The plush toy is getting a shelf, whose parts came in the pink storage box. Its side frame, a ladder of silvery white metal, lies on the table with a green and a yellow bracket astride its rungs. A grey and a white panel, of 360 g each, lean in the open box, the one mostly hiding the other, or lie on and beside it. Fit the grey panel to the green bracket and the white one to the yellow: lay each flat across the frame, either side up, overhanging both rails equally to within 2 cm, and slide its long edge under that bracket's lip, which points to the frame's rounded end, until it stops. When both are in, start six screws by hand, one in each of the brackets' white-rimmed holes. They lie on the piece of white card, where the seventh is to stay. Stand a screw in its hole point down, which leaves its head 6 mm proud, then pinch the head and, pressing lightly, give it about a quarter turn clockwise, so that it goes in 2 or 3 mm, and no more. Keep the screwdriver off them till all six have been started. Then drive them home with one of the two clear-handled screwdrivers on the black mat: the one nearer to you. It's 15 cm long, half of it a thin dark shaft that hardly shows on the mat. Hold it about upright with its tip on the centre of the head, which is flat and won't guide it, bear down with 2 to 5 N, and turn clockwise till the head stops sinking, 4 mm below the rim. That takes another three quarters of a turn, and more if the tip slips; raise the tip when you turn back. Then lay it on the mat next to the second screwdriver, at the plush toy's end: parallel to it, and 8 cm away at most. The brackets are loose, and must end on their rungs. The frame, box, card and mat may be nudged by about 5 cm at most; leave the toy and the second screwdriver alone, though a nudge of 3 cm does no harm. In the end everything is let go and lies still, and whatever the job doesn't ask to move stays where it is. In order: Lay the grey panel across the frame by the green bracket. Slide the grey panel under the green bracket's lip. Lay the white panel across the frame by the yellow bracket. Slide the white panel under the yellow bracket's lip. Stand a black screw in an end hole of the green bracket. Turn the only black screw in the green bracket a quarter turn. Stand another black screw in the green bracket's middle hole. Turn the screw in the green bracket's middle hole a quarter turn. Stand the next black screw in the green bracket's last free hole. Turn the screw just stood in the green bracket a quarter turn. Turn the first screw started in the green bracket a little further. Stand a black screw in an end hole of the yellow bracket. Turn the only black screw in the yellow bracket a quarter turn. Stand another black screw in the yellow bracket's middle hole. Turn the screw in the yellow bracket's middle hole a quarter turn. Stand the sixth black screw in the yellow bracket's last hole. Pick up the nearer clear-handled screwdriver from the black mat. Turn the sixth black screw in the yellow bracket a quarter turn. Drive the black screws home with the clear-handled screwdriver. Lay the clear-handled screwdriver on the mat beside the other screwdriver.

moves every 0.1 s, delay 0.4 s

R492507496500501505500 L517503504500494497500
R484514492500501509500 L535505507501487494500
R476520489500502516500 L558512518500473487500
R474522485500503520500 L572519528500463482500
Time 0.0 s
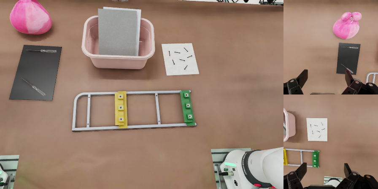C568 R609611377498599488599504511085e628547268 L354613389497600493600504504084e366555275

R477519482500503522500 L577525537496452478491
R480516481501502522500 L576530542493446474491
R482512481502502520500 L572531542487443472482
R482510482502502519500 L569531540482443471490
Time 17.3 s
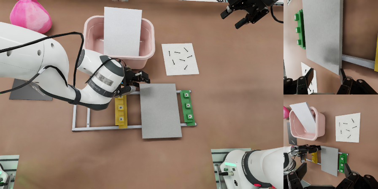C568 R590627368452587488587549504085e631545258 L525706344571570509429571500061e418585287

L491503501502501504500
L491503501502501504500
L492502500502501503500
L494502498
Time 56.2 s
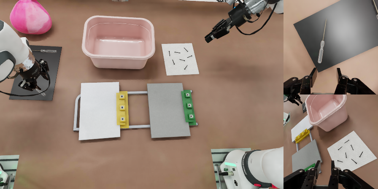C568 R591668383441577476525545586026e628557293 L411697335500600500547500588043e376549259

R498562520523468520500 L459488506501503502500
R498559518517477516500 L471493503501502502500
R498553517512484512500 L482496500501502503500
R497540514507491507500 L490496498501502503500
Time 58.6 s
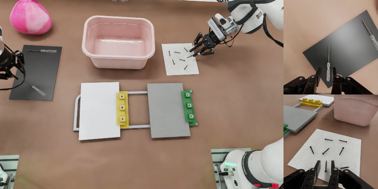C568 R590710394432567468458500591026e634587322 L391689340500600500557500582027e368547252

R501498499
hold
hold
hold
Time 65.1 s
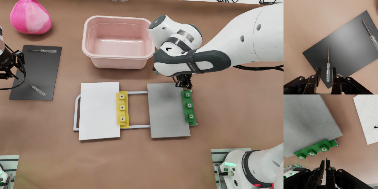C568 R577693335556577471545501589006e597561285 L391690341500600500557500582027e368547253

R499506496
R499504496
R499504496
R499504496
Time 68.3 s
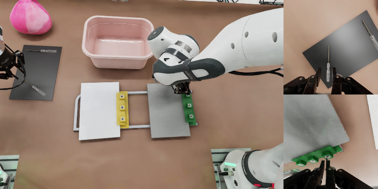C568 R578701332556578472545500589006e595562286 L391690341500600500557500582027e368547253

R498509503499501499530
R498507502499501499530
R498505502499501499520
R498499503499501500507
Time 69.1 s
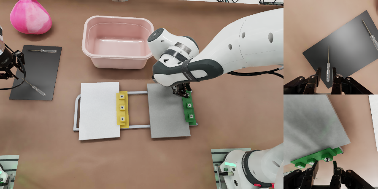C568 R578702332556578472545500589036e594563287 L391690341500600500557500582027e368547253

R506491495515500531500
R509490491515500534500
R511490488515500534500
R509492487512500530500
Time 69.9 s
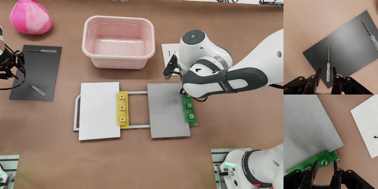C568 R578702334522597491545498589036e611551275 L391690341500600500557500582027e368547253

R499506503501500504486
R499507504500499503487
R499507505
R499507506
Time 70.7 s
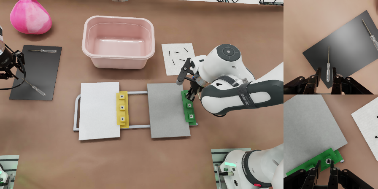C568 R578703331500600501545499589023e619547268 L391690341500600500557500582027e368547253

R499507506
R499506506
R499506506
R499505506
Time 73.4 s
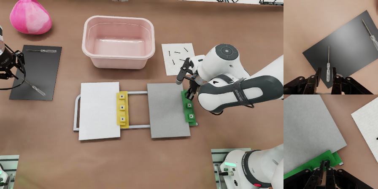C568 R578706332500600500545500589006e617549271 L391690341500600500557500582027e368547253

R500506500500571500495
R500506500500575499495
R500506500500577499495
R500506500499578499495
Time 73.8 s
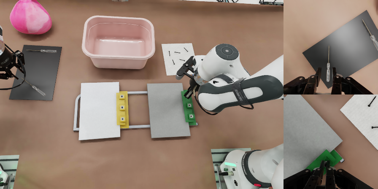C568 R578706332499600500571501571006e617549271 L391690341500600500557500582027e368547253

R500506501499570499495
R500506501500561499495
R500506501500542499495
R500506501500526499495
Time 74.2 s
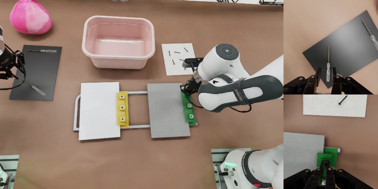C568 R578706332499600500600501504006e617549271 L391690341500600500557500582027e368547253

R500504501500513499495
R500502501500507499495
R500502501500504499520
R500501501500503499520
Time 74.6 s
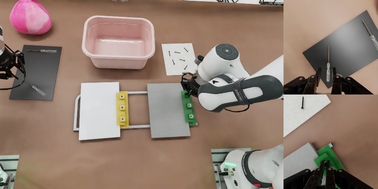C568 R578706332499600500586501448006e617549271 L391690341500600500557500582027e368547253

R500499501500502499520
R499498501500502499510
R499494502
R498490502
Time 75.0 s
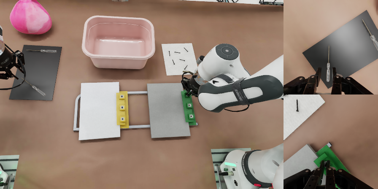C568 R578706332499600500582501442011e617549271 L391690341500600500557500582027e368547253

R498490502
R498491502
R499493501
R499495501
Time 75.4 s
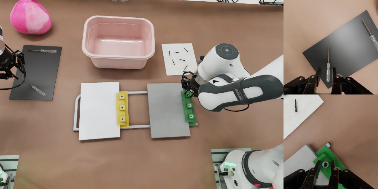C568 R579706331499600499581500442025e617549271 L391690341500600500557500582027e368547253

R500496501
R500497500
R500497501
R500497500
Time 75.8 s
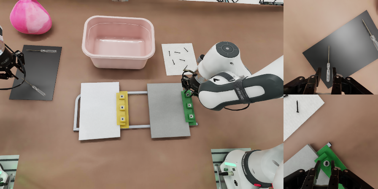C568 R578704332499600499581500441025e618548270 L391690341500600500557500582027e368547253

R500498500
hold
hold
hold
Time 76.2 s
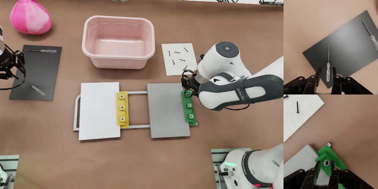C568 R578704332499600500580500441025e618548270 L391690341500600500557500582027e368547253

hold
hold
R502487507503499498500
R503473515506499496500
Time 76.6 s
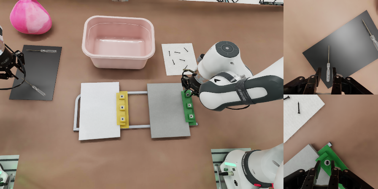C568 R578703332500600500581500441025e619548269 L391690341500600500557500582027e368547253

R503467533514500491500
R503466548520500487500
R504478558525500484500
R503491561527500482500
R501506562528499480500
R497519563528499479500
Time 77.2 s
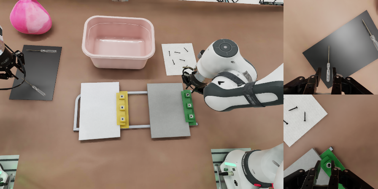C568 R580696339509599513582500442025e621547267 L391690341500600500557500582027e368547253

R493533559524499481500
R489543554520499483500
R487550543513499486500
R488552533509499489500
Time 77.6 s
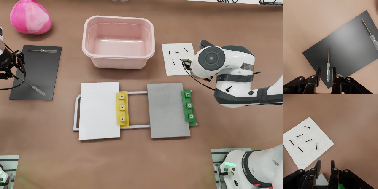C568 R585689357528585544582503442025e618548270 L391690341500600500557500582027e368547253

R489550521504499493500
R491545512500499496500
R492537505498499498500
R493529501498498499500
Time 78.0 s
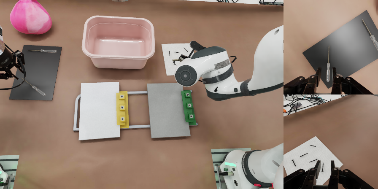C568 R585697372540569560582503442025e605555281 L391690341500600500557500582027e368547253

R494523498497498499500
R495520495497499499500
R496518495497499499500
R496518495497499499500
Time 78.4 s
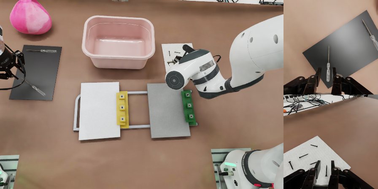C568 R584704376542566562582502442025e598561287 L391690341500600500557500582027e368547253

R496518494497499499500
R496518494496499499500
R496517495497499500500
R496514497
R497509499
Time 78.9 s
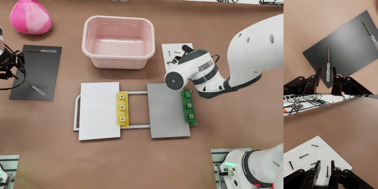C568 R583705376542566563582502443025e597562288 L391690341500600500557500582027e368547253

R498504500
hold
R501498500
R502497499
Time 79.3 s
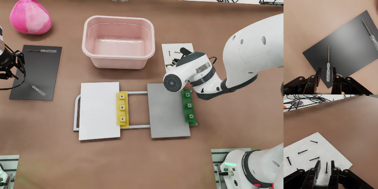C568 R583709375542566562583500444025e595564289 L391690341500600500557500582027e368547253

R502497499
R501497498
R500497498
R500497498
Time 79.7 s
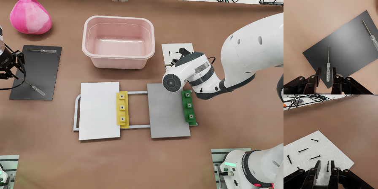C568 R582710375542567562583500444025e595565290 L391690341500600500557500582027e368547253

R500497498
R501497498
R501497498
R502498498
R502498498
R502499497
R502500497
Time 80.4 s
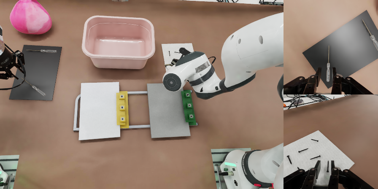C568 R582710375541567561583501444025e595564290 L391690341500600500557500582027e368547253

R502500498
R502503499
R503506500
R502508500
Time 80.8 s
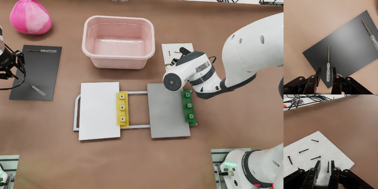C568 R582709375541567562583501444025e595564290 L391690341500600500557500582027e368547253

R501510501
R499512502
R498513503
R498514503
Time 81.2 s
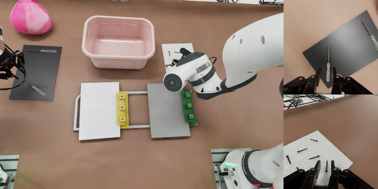C568 R583710375542567561582501443025e595564290 L391690341500600500557500582027e368547253

R498514504
R498514504
R498514505
R498513505
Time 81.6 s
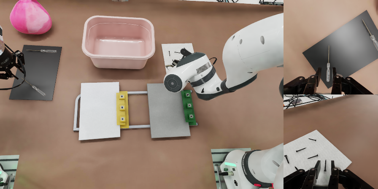C568 R583711374542568561582501443025e595564290 L391690341500600500557500582027e368547253

R497512506
R497511506
R497511506
R497511506
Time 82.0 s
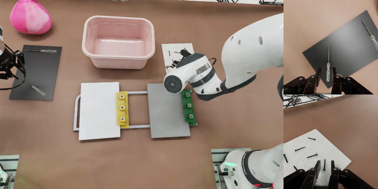C568 R583711373542568561582501443025e595564290 L391690341500600500557500582027e368547253

R497510506
R496508506
R496505506
R497501505
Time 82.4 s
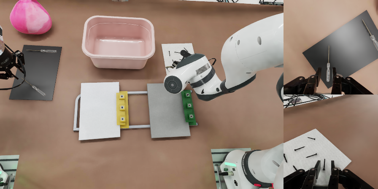C568 R584712373542567561582501443025e594565291 L391690341500600500557500582027e368547253

R498499502
hold
R501498499
R501498499
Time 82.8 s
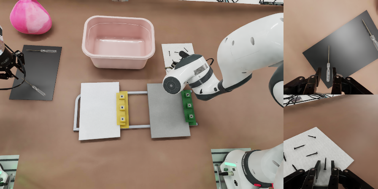C568 R583715375542567561582501443025e593567292 L391690341500600500557500582027e368547253

R501498499
R501498499
R501498499
R501498499
R501498499
R501498499
R501499499499500499475
R501500499499500499475
R501500499499500499476
R501500498499500499490
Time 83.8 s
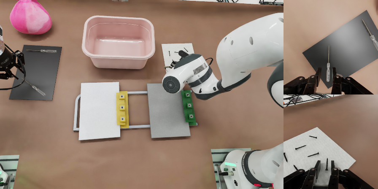C568 R582715375541567561582501443025e593567292 L391690341500600500557500582027e368547253

R501500498499500499495
R501500498499500499495
R501489497499500499495
R501478495
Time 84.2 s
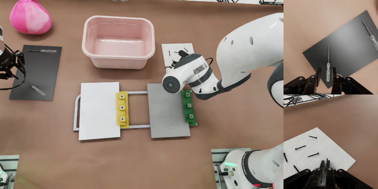C568 R582715375542567561582501443006e593567292 L391690341500600500557500582027e368547253

R501463486489499501495
R501451476479497502495
R502448467470495503495
R503448462466493505495
R504458458466492506495
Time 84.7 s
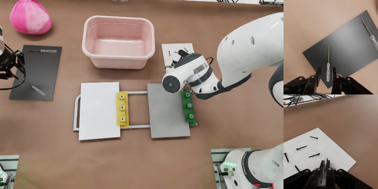C568 R582713375541568561583499444006e594566291 L391690341500600500557500582027e368547253

R503474464475493505495
R500481462473492506495
R499487459470492507495
R499491465474493506495
